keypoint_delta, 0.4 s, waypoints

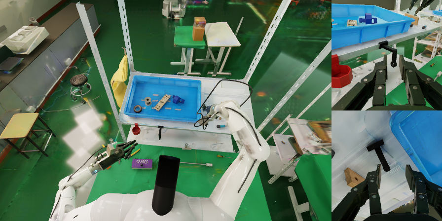R 308 891 744, 3 80 60, -76 -37 54, 40. L -171 968 543, 79 -2 62, 61 -6 -79, 19. Camera 1281, 2 76 65, 100 -3 0

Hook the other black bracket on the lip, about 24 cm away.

R504509529555466520525506500 L499500500504500495498501502
